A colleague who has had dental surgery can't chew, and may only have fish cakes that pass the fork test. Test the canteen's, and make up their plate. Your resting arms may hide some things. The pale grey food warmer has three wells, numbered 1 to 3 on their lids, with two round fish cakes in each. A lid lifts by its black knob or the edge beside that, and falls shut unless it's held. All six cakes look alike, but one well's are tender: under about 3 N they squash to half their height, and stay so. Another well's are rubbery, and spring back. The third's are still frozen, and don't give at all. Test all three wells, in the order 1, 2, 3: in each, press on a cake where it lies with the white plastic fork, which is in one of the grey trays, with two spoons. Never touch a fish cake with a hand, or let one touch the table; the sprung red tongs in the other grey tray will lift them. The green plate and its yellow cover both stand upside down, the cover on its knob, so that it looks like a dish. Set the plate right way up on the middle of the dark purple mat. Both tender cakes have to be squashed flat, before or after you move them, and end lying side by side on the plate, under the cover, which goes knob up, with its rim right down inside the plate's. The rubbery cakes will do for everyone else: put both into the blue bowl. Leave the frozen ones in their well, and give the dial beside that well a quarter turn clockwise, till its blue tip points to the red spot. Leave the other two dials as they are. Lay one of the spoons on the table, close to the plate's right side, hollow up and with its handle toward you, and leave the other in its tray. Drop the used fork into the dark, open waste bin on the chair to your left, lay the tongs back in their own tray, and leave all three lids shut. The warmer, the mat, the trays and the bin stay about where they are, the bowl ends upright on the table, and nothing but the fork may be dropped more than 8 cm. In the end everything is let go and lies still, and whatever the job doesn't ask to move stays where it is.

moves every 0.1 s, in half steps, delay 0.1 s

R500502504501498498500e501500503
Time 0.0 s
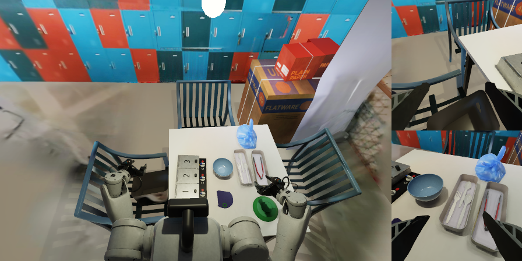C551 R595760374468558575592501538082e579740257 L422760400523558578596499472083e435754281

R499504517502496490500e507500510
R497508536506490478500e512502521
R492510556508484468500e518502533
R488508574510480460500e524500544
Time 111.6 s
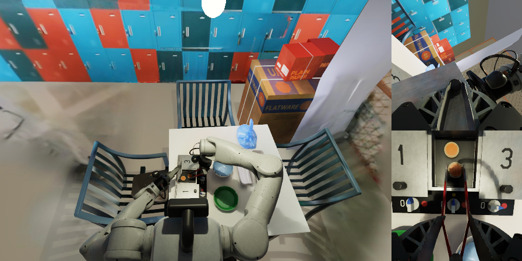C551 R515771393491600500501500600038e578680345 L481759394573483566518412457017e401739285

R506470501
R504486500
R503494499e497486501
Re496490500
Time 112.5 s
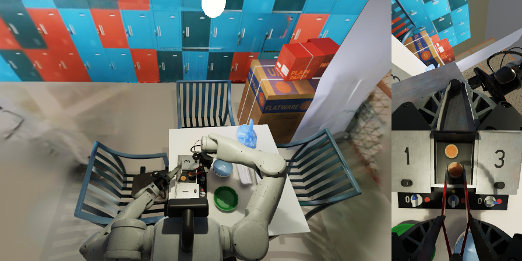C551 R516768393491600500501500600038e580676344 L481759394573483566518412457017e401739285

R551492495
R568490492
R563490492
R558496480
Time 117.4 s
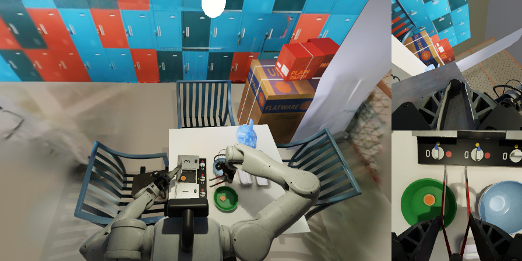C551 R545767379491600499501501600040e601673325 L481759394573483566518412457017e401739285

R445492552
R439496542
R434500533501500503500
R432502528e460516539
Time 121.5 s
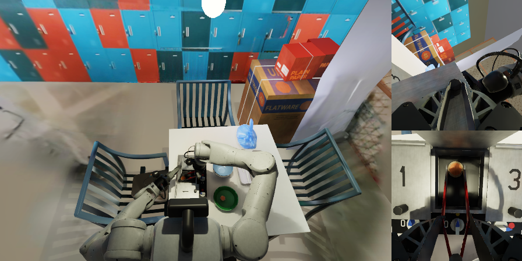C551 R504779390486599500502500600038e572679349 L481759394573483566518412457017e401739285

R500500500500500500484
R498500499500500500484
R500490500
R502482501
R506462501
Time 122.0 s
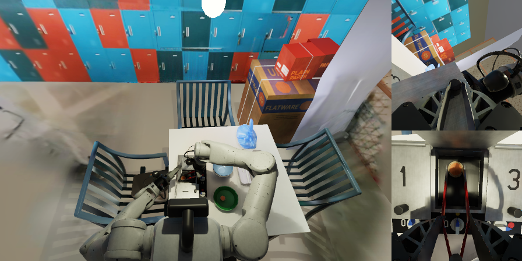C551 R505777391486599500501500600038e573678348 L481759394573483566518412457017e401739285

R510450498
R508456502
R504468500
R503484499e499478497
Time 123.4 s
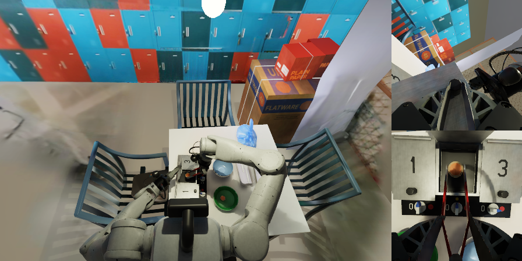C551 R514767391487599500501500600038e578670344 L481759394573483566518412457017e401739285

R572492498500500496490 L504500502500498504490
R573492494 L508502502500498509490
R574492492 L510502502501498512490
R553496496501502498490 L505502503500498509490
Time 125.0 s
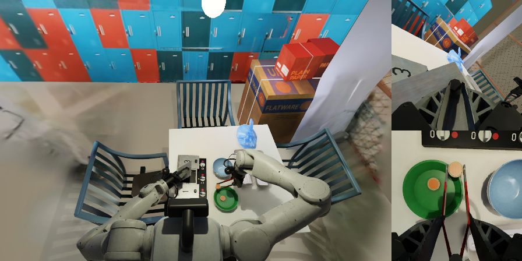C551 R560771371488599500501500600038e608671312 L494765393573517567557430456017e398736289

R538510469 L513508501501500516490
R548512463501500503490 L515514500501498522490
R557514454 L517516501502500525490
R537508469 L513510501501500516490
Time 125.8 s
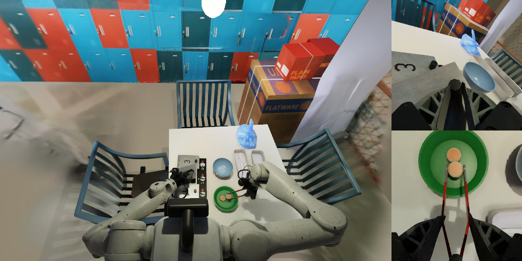C551 R574778360486599501501499600038e615680294 L501772393563538567576453455017e401738295

R503514499 L520534500502500538490
R502506496 L517532501501500536490
L511522501502500523490
R501502498498502499509 L508518502502500519490
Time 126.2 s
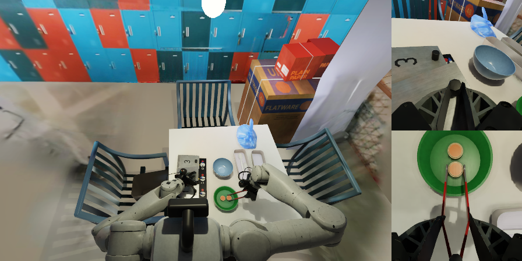C551 R575780359486599501501499600038e615680294 L504779393550554568586476455017e408741300

L506518501502500519490
L506516501501500518490
L504514502500502513490
L504512502501502512490
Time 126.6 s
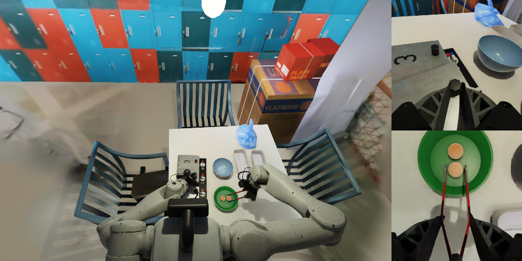C551 R575781359486599500502500600040e614680295 L505783393544559568588486455017e411742303

L502506501501500507490
L502506501501500507490
L502508501502500510490
L502510501502500510490
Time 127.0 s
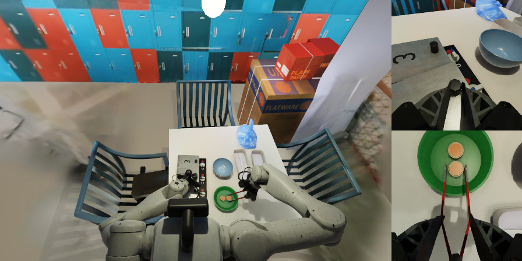C551 R575781359486599500502500600040e614680295 L505785393540562568589492455017e413743304

L502508501501500507490
L502504501500500504519
L502500501501500503519
L502500501502500501516
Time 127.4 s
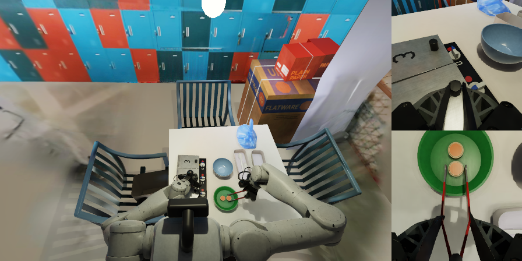C551 R575781359486599500502500600040e614680295 L505785393538563568589495455033e414743305

hold
hold
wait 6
R500498500 L500488500499500502500
L500474500499500506500
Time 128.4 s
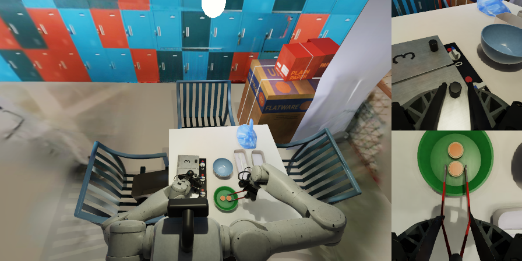C551 R575781359486599500502500600040e614680294 L506786393537563568589496455035e414743305

R500492500 L498462475501500507500
R500488500 L497460450502500505500
R499492502 L497482454
R499492502 L495498449
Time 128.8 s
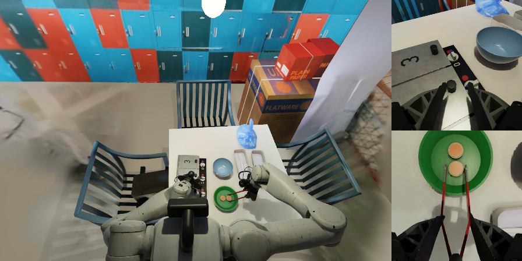C551 R575779359486599500502500600040e615680294 L506778387535564569589500455035e413744302

R500488500 L491504434
R499486502 L493506424
R496484500 L493510424
R496480500 L493512424
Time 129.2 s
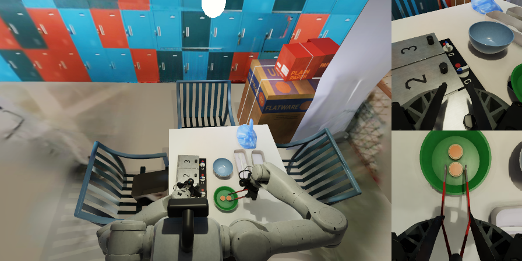C551 R575777359486599500502501600040e615681293 L504778374535563569589500455035e410744296

R497482501 L493512435e479492475
R489478504 L500526467e491496491
R483474503 L504542495
R471478504 L506540507499500502495
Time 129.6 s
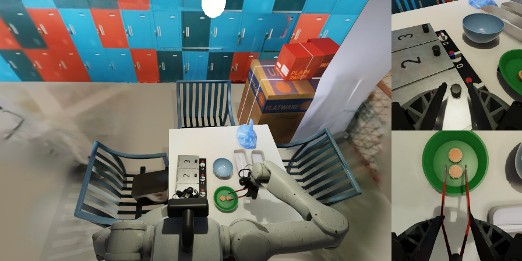C551 R573773359486599500502501600040e615680293 L504783366535564569589500455035e408743292

R466484506501498498500 L507530510499500502495
R464488507 L505512509
R463492505 L501504503
R463494503 L500498500500500500469
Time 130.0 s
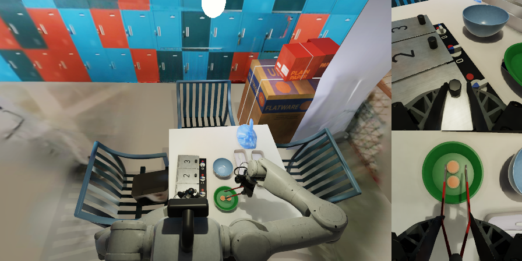C551 R568770361487599500502500600040e614678296 L505787368534565568589500455031e409744293

R463494503501498498500 L500498500500500500469
R463492505 L500500500500500500482
R462492502 L500500500500500500483
R463494503499498497500 L500500500500500500483
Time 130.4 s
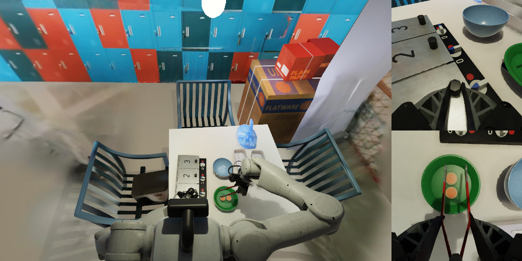C551 R559769362488599501502499600040e612674303 L505787368534564568589500455017e409744293

R463494503
R463492505e488496530 L500492500499500493490
R463492505e489500528 L497484501500500485490
R462494502 L496472500499500473490
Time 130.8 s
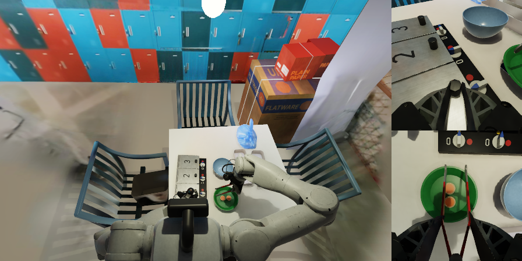C551 R552767364489599500502500600040e609672309 L505786368537563568589496455017e406742292

R462494502501498498500 L493464501498500466490
R463494503 L488460501500500462490
R465494504 L487460500500500462490
R470494504499500497500 L484462501499500464490
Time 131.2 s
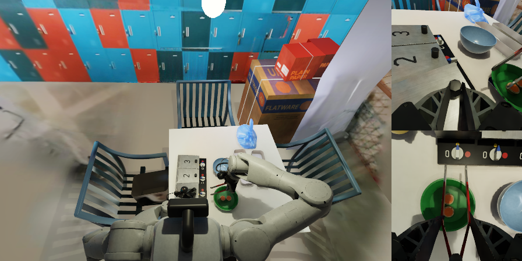C551 R545766365490599501502500600040e607671315 L503779368552551568585473455017e398736288

R474494503 L482462501499500464490
R479496503 L478464501500500462490
R481498502 L475464502500500462490
R486498502 L473468501499500464490
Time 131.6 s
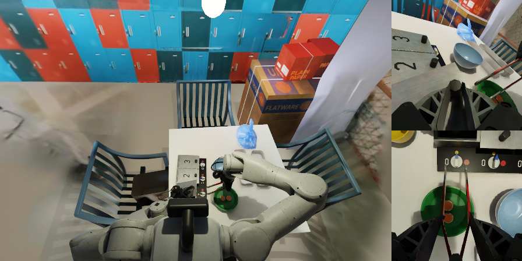C551 R540765365491600500502500600040e604669319 L499771368565536567574450455017e391729284

R488498503 L473470501499500464490
R493498501e491486509 L471472502499500464490
R496498500e490482507 L469474501499500464490
R484500501 L466476502499500464490
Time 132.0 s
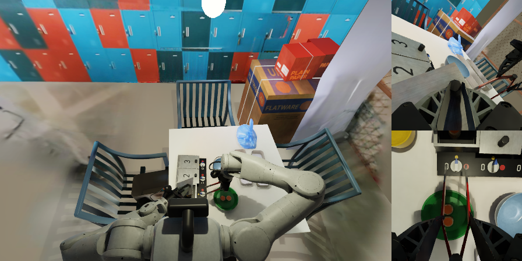C551 R539765365491600500502500600040e602668322 L494766368572518567558432456017e387724281

R470504499 L466478502499500464490
R450510499 L468484503499500469490
R435512497 L471488502499500473490
R432512495 L475490502500498476490
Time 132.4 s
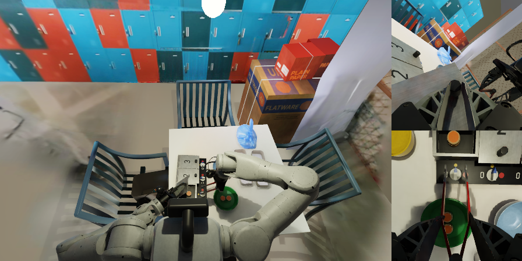C551 R529766365491600501502500600040e597668327 L488762368575501567540420456017e386723279

R440512496e457500544 L479492501499498479490
R448510498e458492538 L484496501499500484490
R462508500 L486496502500500487490
R471506500 L488498501499500488490
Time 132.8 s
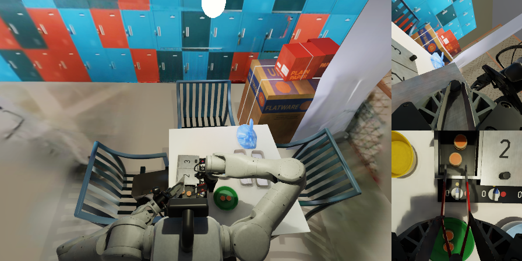C551 R518768365491600500502500600040e590668335 L484760368574492567530415456017e387724278

R474506499 L491498500500500491490
R478504499e472478518 L493498501499500493490
R483502499e469468514 L495500502
R493500506 L495500502497500497490
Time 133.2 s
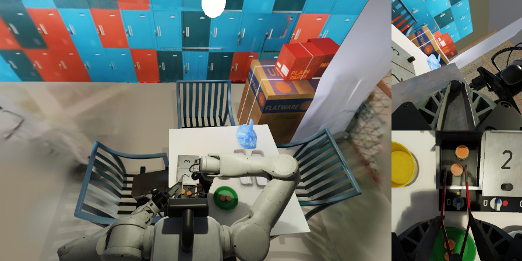C551 R513769364491600500502500600040e586667339 L483760368573488567526414456017e387725277

R492502503 L495500502498500495490
R496502500 L493498501499500493490
Re479468503 L490498502500500491490
Re474458503 L488498501498500490490
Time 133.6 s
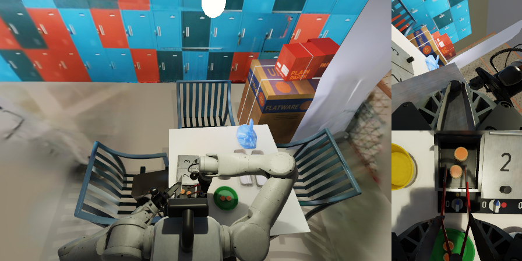C551 R512769364490599499502501600040e583664340 L481760368573485567522413457017e388725277

R506498507 L491500500499498493490
R503498503 L496500500
hold
hold
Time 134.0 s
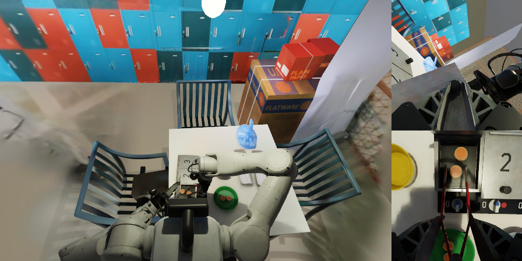C551 R512769365491600500502500600040e581661340 L480759368572483567519412457017e388726277

hold
R502510501
R502520501
R503532499e482500511
R503538499e476498513
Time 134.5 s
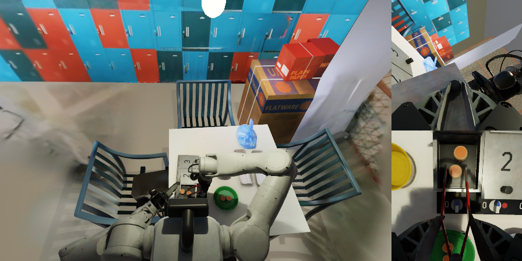C551 R512772365491600500502500600040e580661341 L480759368572483567519412457017e388726277

R506532501
R504526500
R501514498
R501506498e492496503
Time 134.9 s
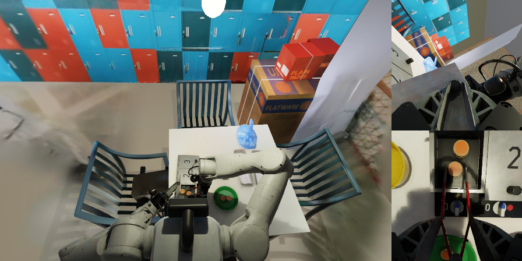C551 R513777365491600500502500600040e577662343 L480759368572483567519412457017e388726277

R499500502500498500490e492492503
hold
hold
R502500501501500498484
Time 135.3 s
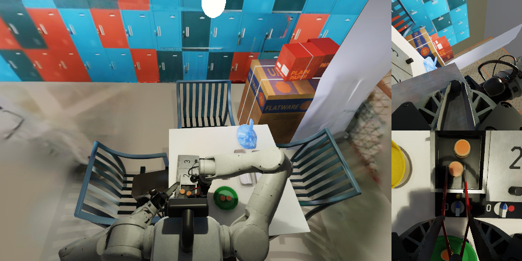C551 R513778365491600500501500600038e576661343 L480759368572483567519412457017e388726277

R502500501501500498484
R502500501500500500484
R502492501
R504482502
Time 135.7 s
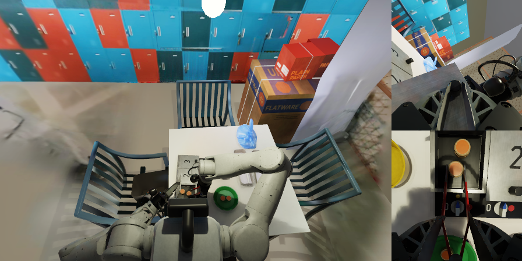C551 R513777365491600500501500600038e576660342 L480759368572483567519412457017e388726277

R508464502
R512450499
R508458502e500456480
R506470501e492462485
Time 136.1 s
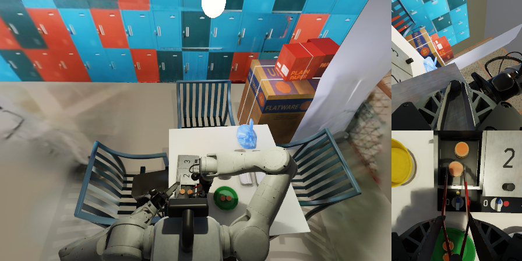C551 R514769365491600500502500600038e578656340 L480759368572483567519412457017e388726277

R505486498
R501496498
hold
hold
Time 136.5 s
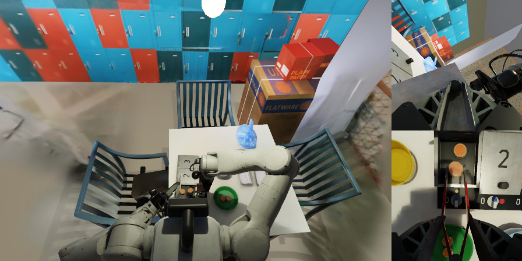C551 R515767365491600500501500600038e578652338 L480759368572483567519412457017e388726277

hold
R516498499
R531496499
R555490506
R566488509
R569488512
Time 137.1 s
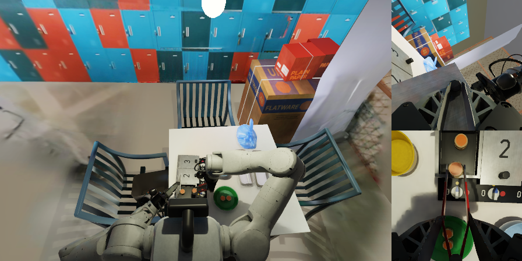C551 R524766366491600500501500600038e582650334 L480759368572483567519412457017e388726277

R563492525
R558494540
R560494552
R540496536
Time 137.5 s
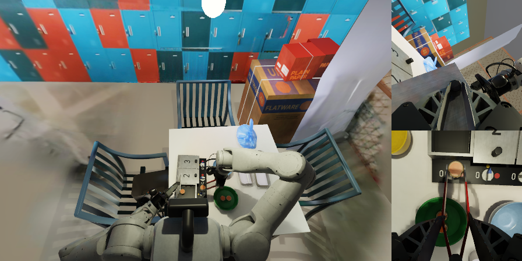C551 R536765372491600499500501600038e586649330 L480759368572483567519412457017e388726277

R536498541
R540498552
R547500564
R533502544e504516506
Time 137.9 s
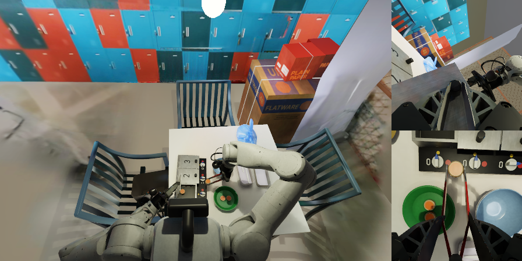C551 R542764380491600500501501600038e586650330 L480759368572483567519412457017e388726277

R533502544e505518509
R538502551
R546500563
R533500544
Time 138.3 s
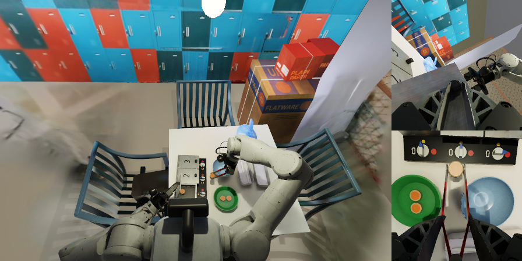C551 R551765391491600500501501600038e585653333 L480759368572483567519412457017e388726277

R533502544
R540502552
R548502562
R533502544
